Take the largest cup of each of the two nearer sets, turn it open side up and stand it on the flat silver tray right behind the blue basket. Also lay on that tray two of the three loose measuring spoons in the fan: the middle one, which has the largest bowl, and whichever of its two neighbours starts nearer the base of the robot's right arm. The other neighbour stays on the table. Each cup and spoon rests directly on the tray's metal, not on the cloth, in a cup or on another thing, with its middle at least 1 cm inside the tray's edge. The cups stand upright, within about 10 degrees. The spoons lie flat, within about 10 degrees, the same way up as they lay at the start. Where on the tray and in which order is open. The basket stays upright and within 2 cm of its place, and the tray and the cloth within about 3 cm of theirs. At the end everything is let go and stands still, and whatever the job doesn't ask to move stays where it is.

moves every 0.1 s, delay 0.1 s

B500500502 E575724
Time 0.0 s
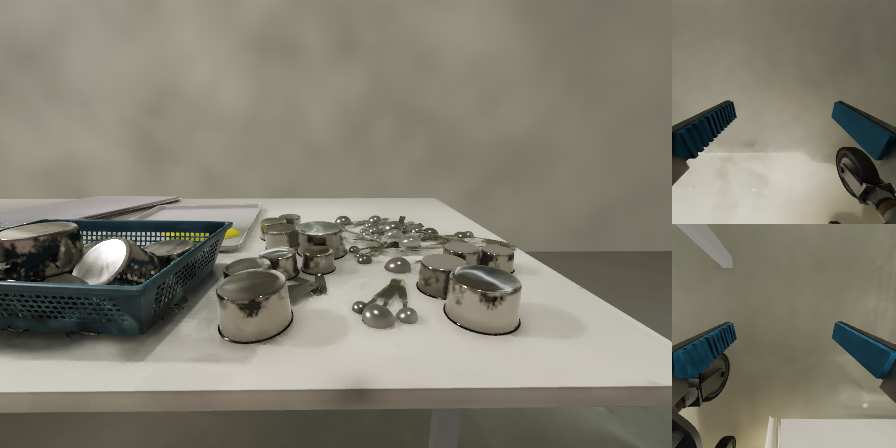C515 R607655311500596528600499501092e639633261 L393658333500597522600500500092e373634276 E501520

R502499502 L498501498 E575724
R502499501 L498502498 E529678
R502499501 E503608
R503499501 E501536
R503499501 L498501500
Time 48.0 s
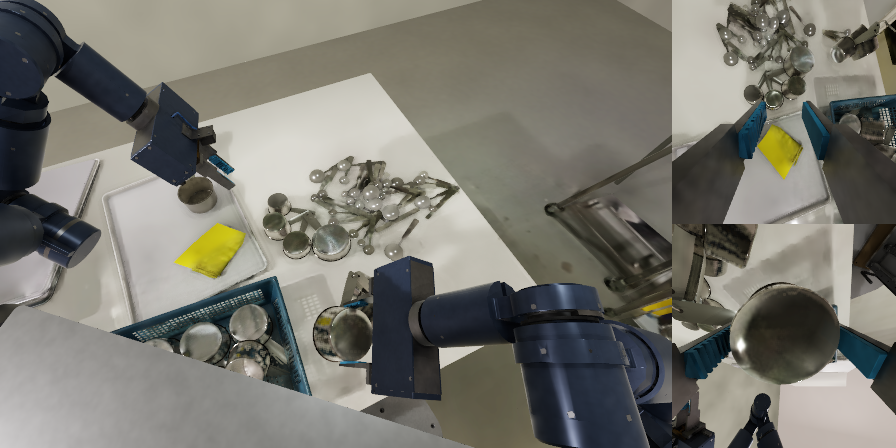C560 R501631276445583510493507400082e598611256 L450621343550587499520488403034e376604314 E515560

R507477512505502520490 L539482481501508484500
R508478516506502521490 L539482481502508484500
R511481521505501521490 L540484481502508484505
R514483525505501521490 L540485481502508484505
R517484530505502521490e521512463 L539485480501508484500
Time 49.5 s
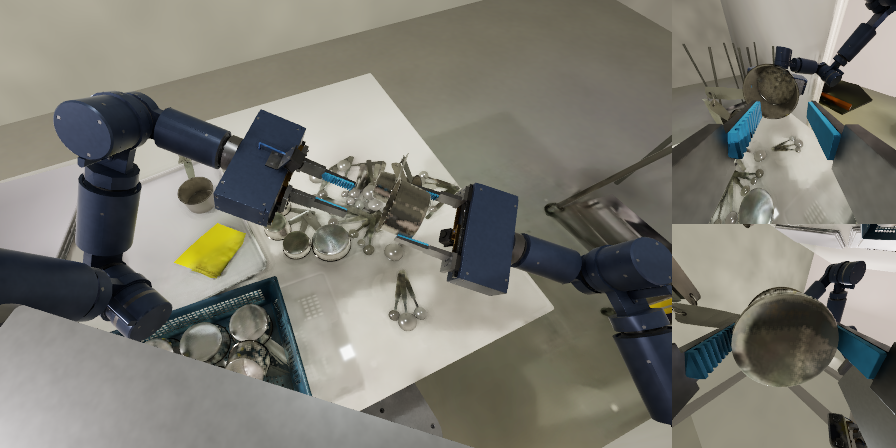C560 R525606317405481526471518406082e611627229 L504599316592529475474499403044e404625295 E515560

R503495506501500504490 L506498497500501497500
R501497503 L503499498
R500498501
hold
hold
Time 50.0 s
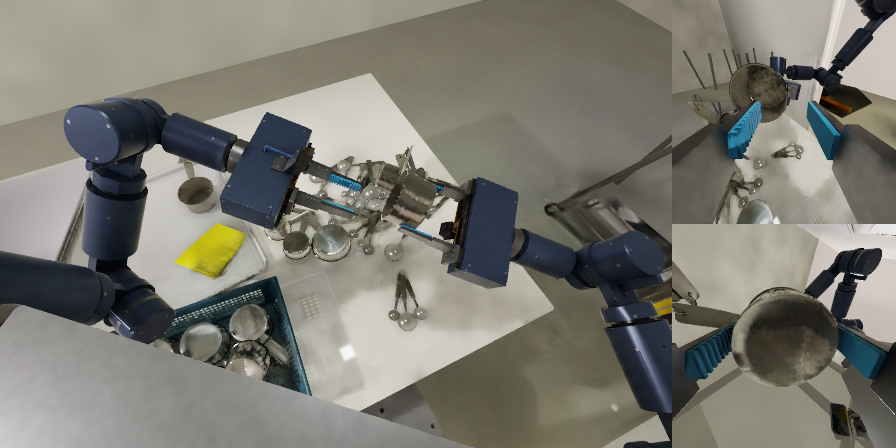C560 R526605319407475526469517406082e609627231 L506599315593526475474500404044e406626293 E515560

hold
hold
hold
hold
L503500499
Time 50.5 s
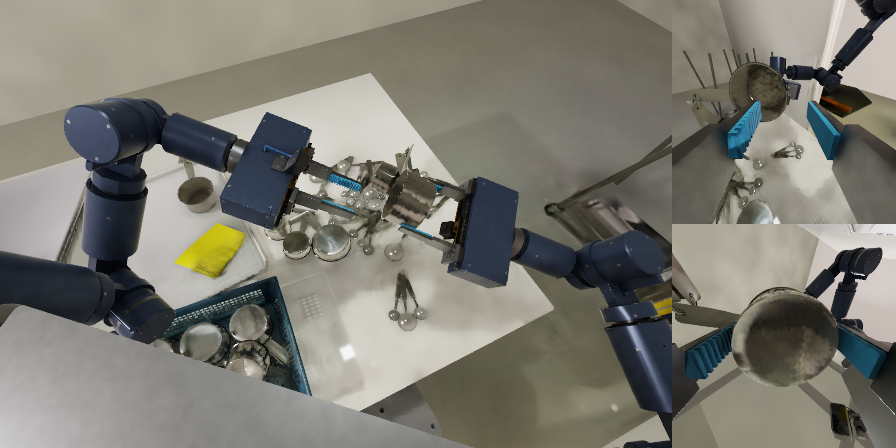C560 R526604319407475526469517406082e609627231 L506599315593526475474500404044e406626293 E515560

L506501498501500500500
L511504495502501500495
L516506493502501500495
L520507492501500500490
L523507492501500500490
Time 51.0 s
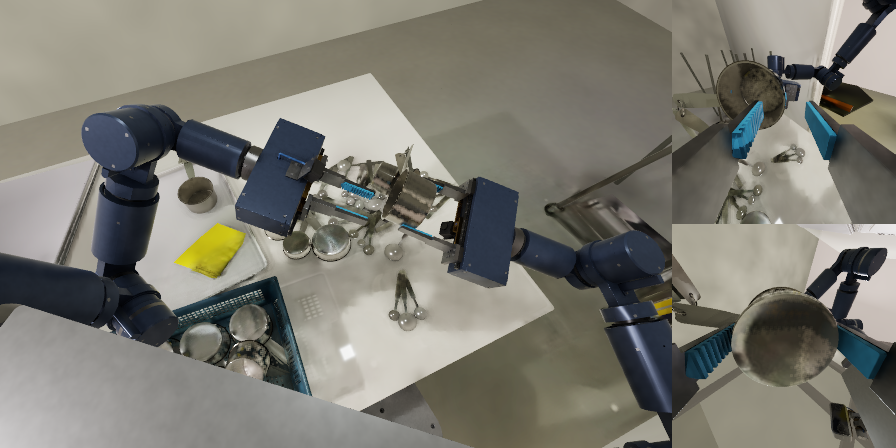C560 R526604319407475526469517406082e609627231 L512601313593526474473503404037e409627292 E515560

L522506493501500500489
L519505494500500500492
L513503496500500500495
L508502498
L503500499500500500478
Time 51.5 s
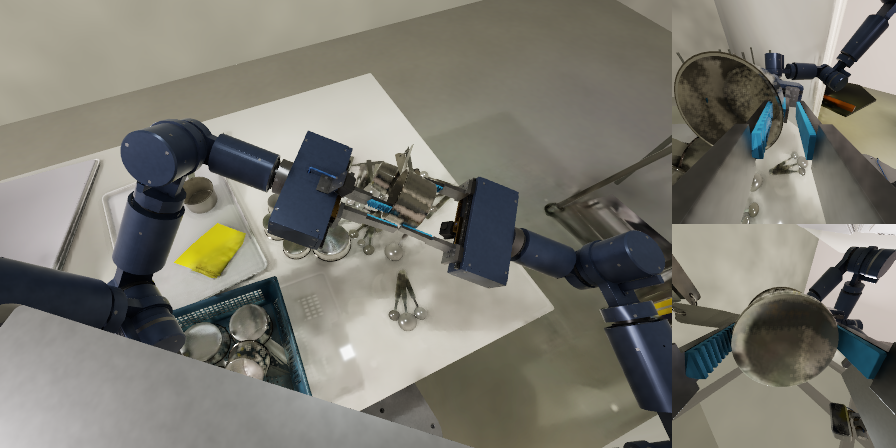C560 R526604319407475526469517406082e609627231 L522604310593527475473504404022e415628289 E515560

L500500500500500500479
hold
hold
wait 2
R500500500500500500514
R500500500500500500511
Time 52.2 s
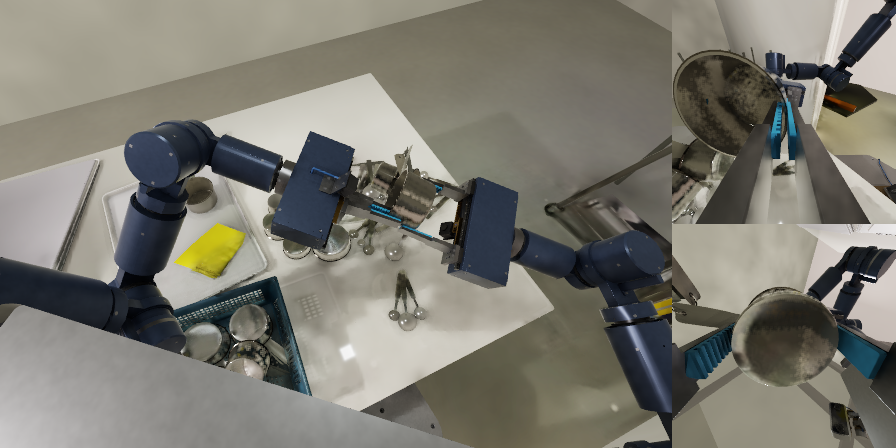C560 R526604319407475525470517406082e609627231 L522604310593527475473504404005e416628288 E515560

R504501499 L496498501
R507502498 L493497502
R515504496 L484496505
R522506494 L477494507
R528507493500500499500 L469497513500498504497
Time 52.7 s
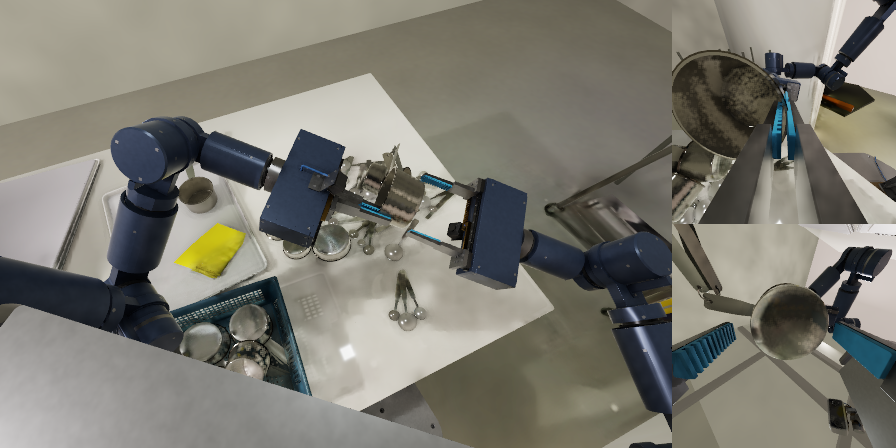C560 R531604318407475525470518406093e611627230 L517603311593527474472503404004e412627290 E515560

R532508493500500497500 L462500518500496507497
R536506496500500492500 L457507525501493511497
R538504499501500488500 L454513530502491514497
R537501502501500484500 L454514531502490515497
R535499504501500482500 L454514532502490515497
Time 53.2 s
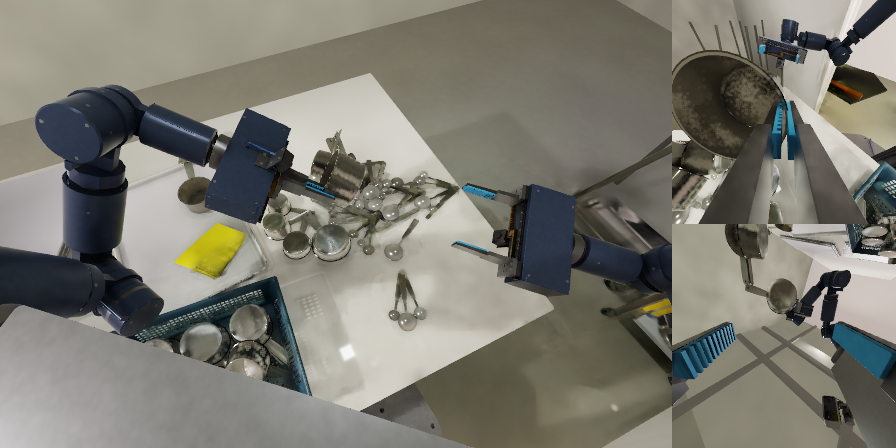C560 R549608316404488526472522406093e624623228 L495606323588544485484499401004e399623298 E515560

R534499504502500482500 L454514532502491515497
R534499504501499482500 L454513532501490516497
R534499505501499482500 L454513532501490516497
R534498505501500483500 L453514532502490515497
R534498505501500483500 L452514531502490515497
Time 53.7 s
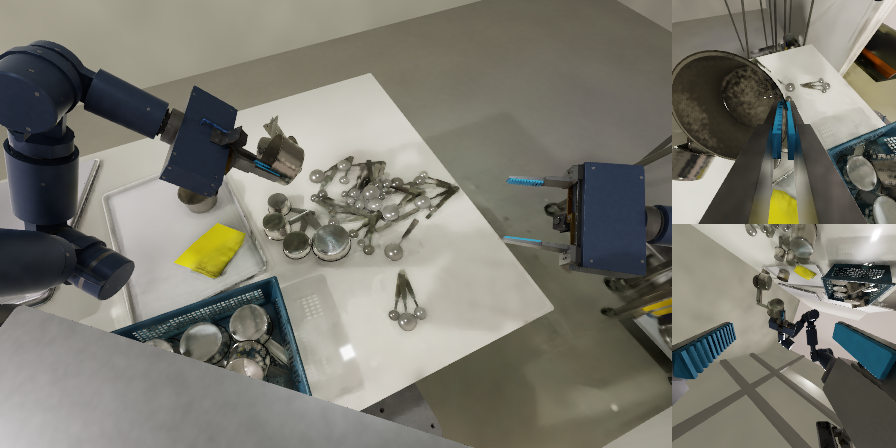C560 R567607318405520524482531407093e640611233 L470615341573568502503500400004e385615307 E515560

R534499505502500482500 L452513530501490515497
R534498505501500482500 L452512529501491515497e485485508
R534498505501500482500 L451512528501491515497e486486507
R534498505501500482500 L450512527501490514497
R535498505501500482500 L450512527502491514497
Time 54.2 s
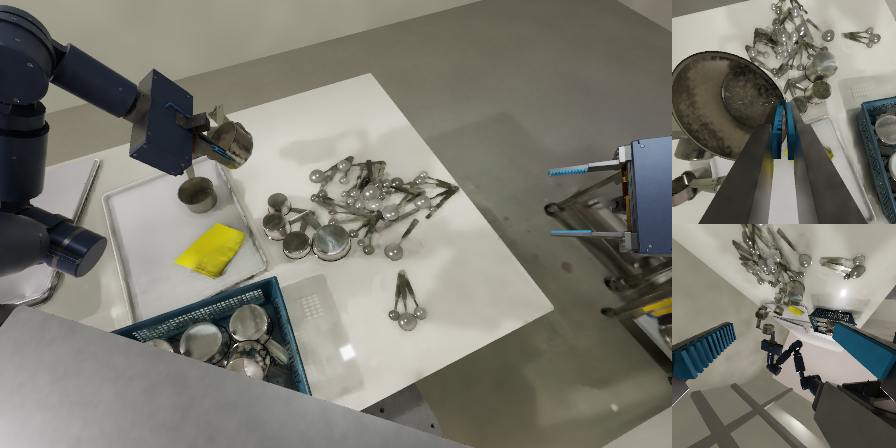C560 R585607320417550525495537407093e650597239 L443622357549586515520505402004e375607311 E515560

R533497505501500483500e503481513 L449511526501491514497
R532497505501500484500e500484514 L449510525501491514497
R526498504501499486500 L448510524501491514497
R521499503501500489500 L448510523501491514497
R514499502500500493500 L448510523501491514497
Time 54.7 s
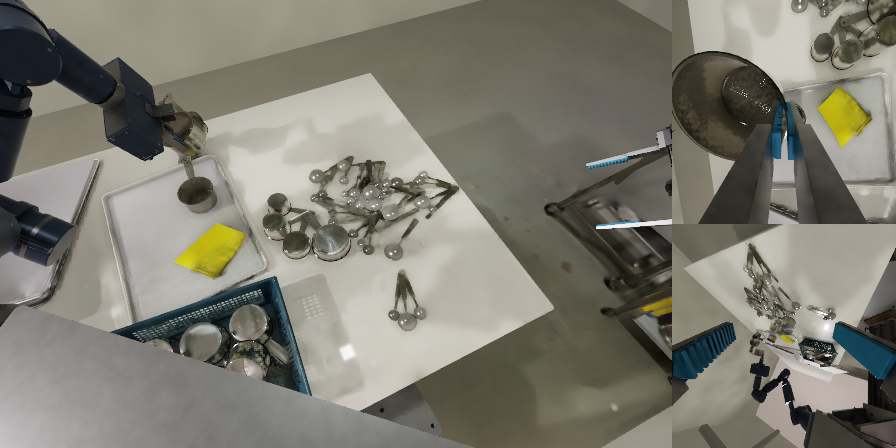C560 R601606323435572525507539408093e652587245 L415629371521595523534515407004e366600312 E515560

R509499501500500496500e495500506 L448510523501491513497
R504500500e494505505 L448511523501491513497
L449511522501491513497
L457515519501493511497
L465520517501494509497
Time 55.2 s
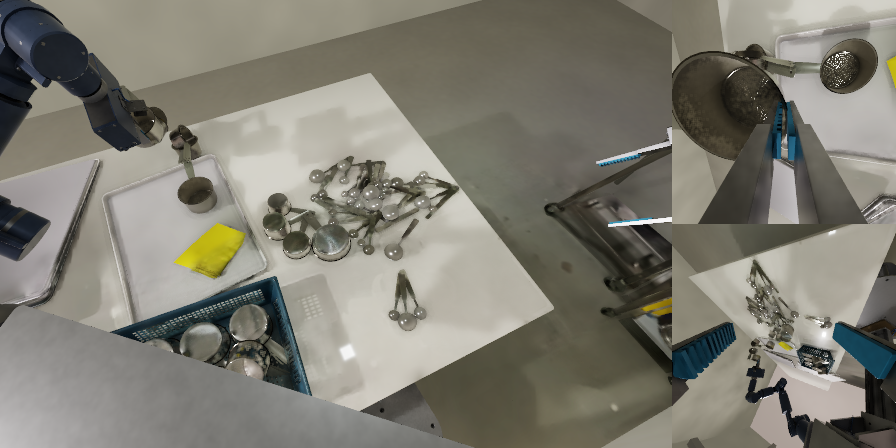C560 R605605323439575526509539408093e651586246 L387636384493596526544526414004e360594312 E515560

L477525512501496506497
Re493505505 L487528508501498503497
Re492506506 L494530504
L498531502
L500526495498500499497
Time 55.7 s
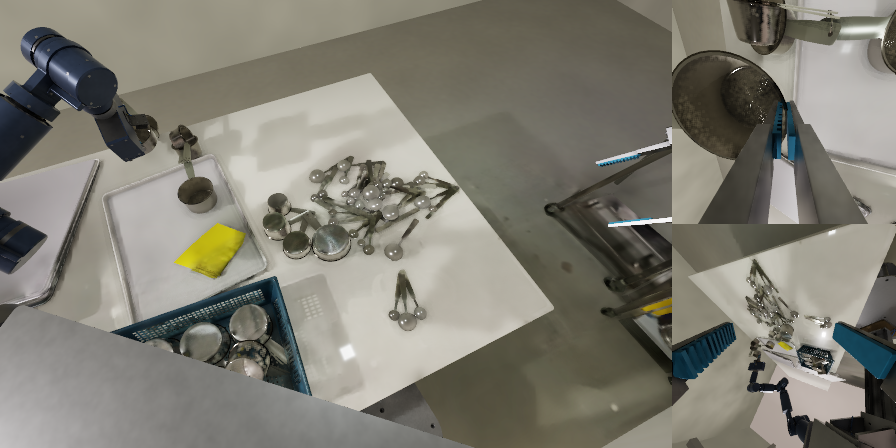C560 R605606323439575526509539408093e650587247 L377650389484595527546531417004e359597310 E515560

L502520489497500499497
L505513483497500498497
L506508478496500498497
Re493505505 L506505475495500498497
Re492505506 L507502475496500497497
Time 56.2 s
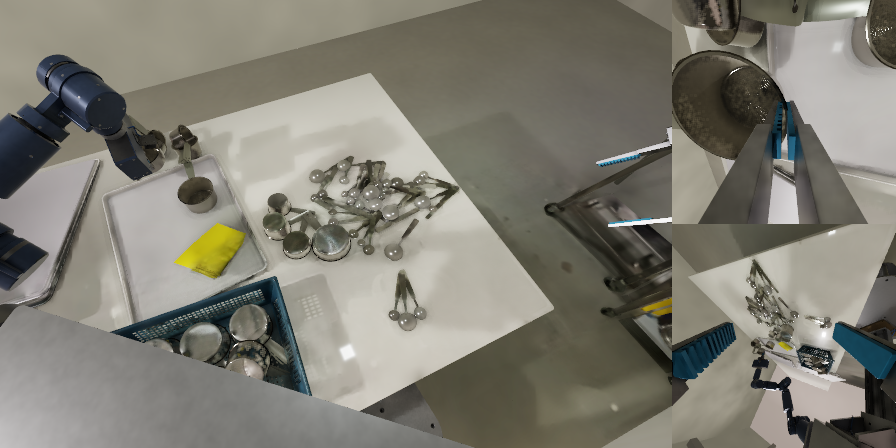C560 R605605323439575526509539408093e650588248 L380659381487597521546525415004e358601305 E515560

L506501476496500497497
L506501475495500498497
L506500475495500498497
L506499476496500498497
L506500476496500498497
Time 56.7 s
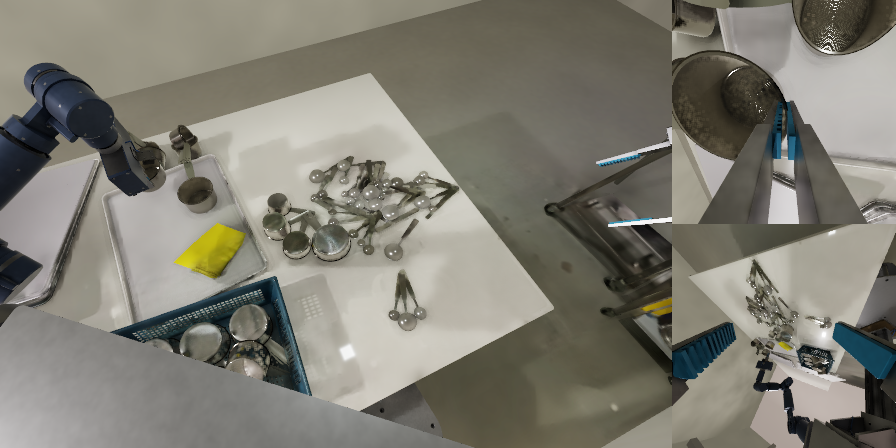C560 R605605323439575526509539408093e648589249 L383659367492599513547515413004e356604301 E515560

L506502475495500497497
Re494503505 L507504475495500497497
Re493504505 L507506476495500498496
L506510478496500498496
L505513479496500498497
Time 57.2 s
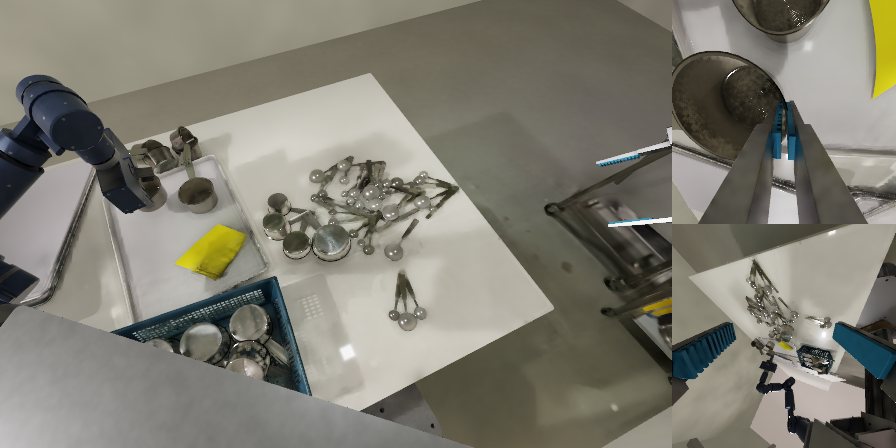C560 R605605323439575526509539408093e647590250 L387661354496600504547506412004e355606296 E515560

L505516482496500498497
L504518484497500498497
L502514491
L501510497
L500505499
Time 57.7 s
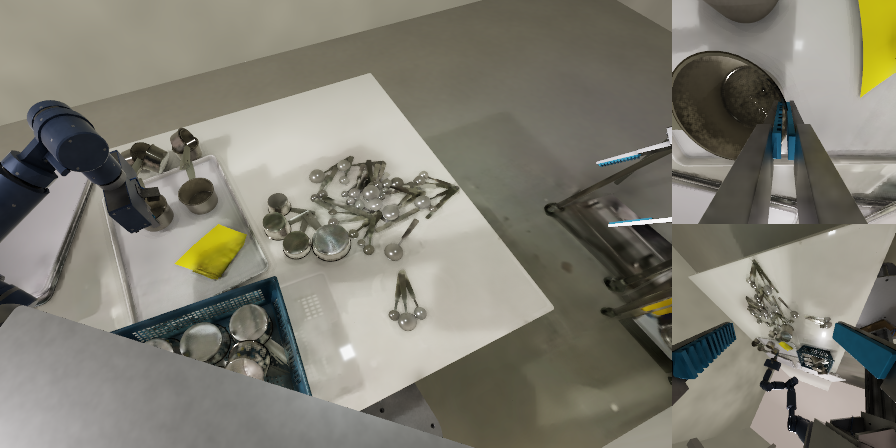C560 R605605323439575526509539408093e646590250 L389668346499600499548500412004e355610291 E515560

Re496502503
Re496501503
hold
hold
hold
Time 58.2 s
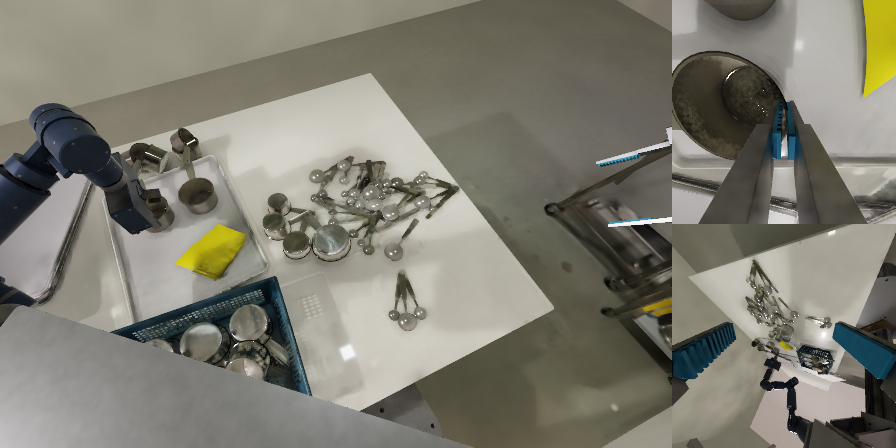C560 R605606323440575526509539408093e646591251 L389669346499600499548500412004e355610290 E515560

hold
L500500500500500500523
L500500500500500500523
L500496500500499500510
L500491500
L500483500
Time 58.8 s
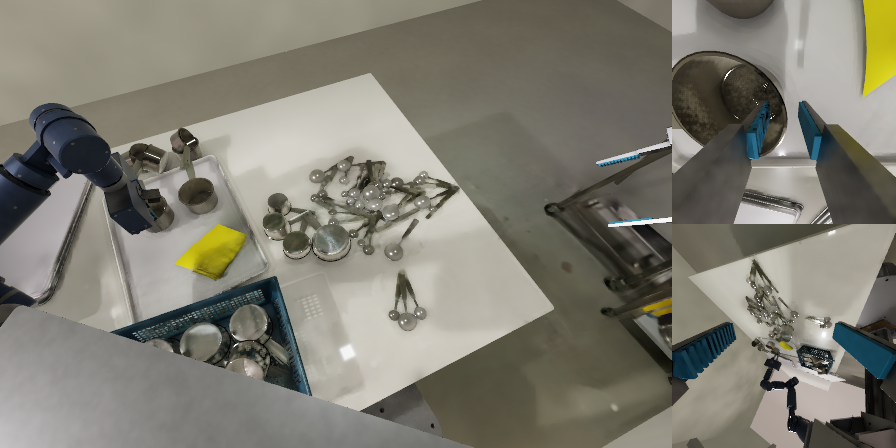C560 R605605323439575526509539408093e645591251 L389669346499600499548499412027e355610291 E515560

L500475501
L500466501
L500460500
L504464499
L508469499
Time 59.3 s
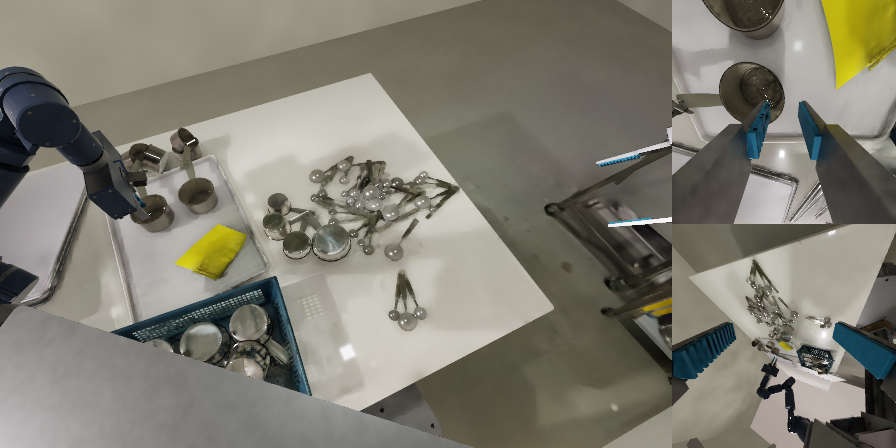C560 R605605323439575526509539408093e645591251 L389653346499600499548499412027e355606297 E515560

L518477498501499499500e500486516
L527483496501498499500e501487516
L538491493501497499500
L548497491501496499500
L556500490501496499505e527502521
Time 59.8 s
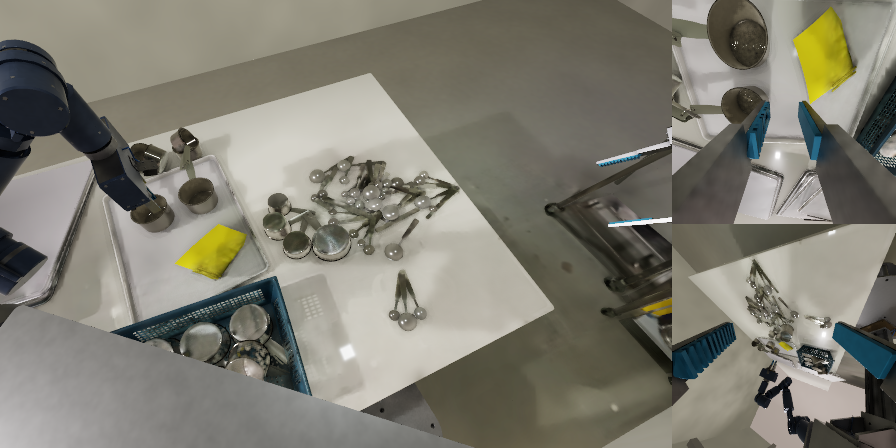C560 R605605323439575526509539408093e645591251 L404643343501600500553500415027e360602305 E515560

L561502490502496498505e529500522
L561503487502497498500
L561503486502496498500
L561505483502495498500e542504515
L560506480502496498500e542501513
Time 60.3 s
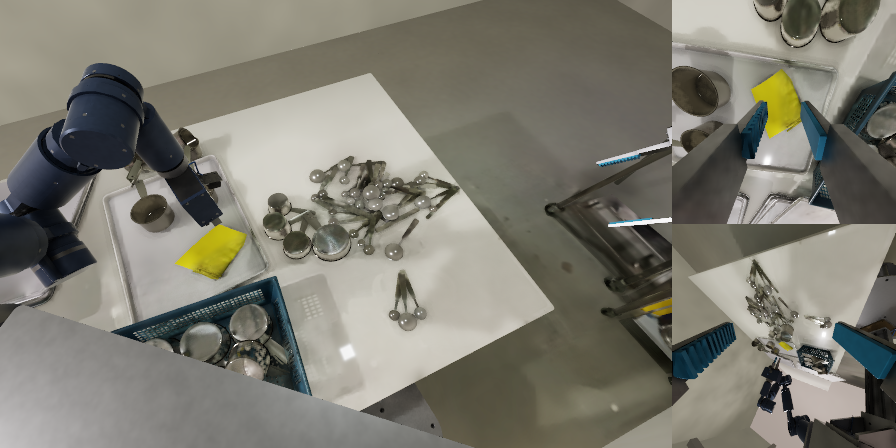C560 R605605323439575526509539408093e645591250 L437645335504600503561500421032e381607314 E515560

L558507478502496499500
L558509475501495498500
L556511472501496498500
L554512470502496498500
L552513467502495498500
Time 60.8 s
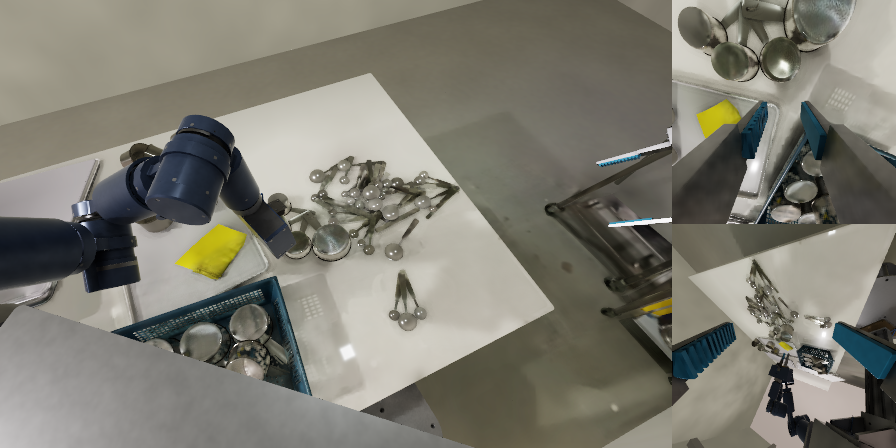C560 R605605323439575526509539408093e645591250 L465649324505600506568501427032e404611316 E515560

L551514464501495498500e552521464
L550514464501496498500e558529439
L548514463501495498500
L542512466500495499505
L537511470500496499505
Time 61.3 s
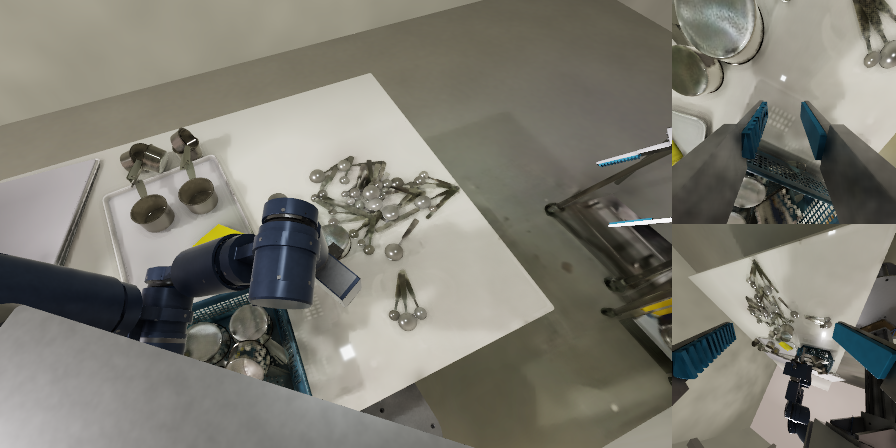C560 R605605323439575526509539408093e645591250 L494658304508599510575501434033e433622288 E515560

L529509477500497499500
L522507482500497499500
L515504488
L509502492
L504501496
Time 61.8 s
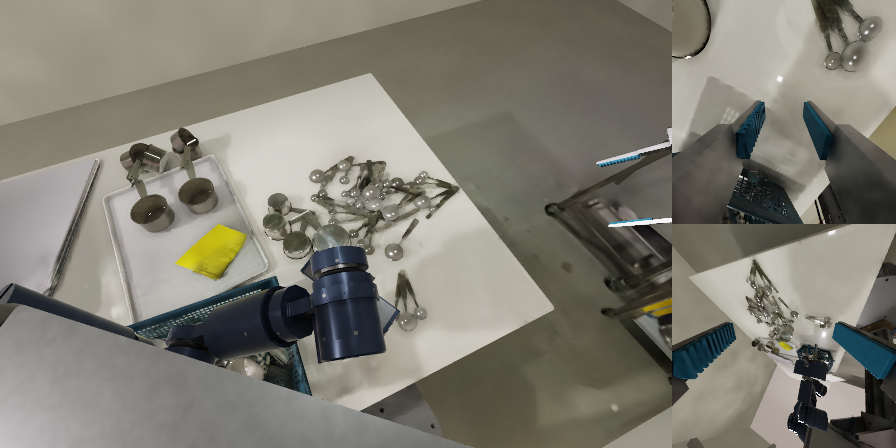C560 R605606323439575526509539408093e645591250 L506662294509599511578500437036e445623267 E515560

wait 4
B502496500
B503491500
B505487500
B506483500
B506481500
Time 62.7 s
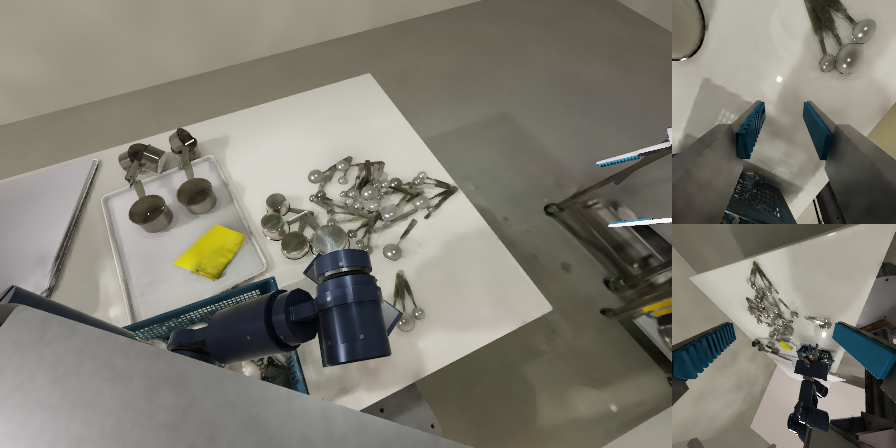C560 R606605328439575525510539408093e648590256 L509662296509599511579500439036e449623267 E515560

B506481500
B505480500
B505481500
B505480500
B506480500
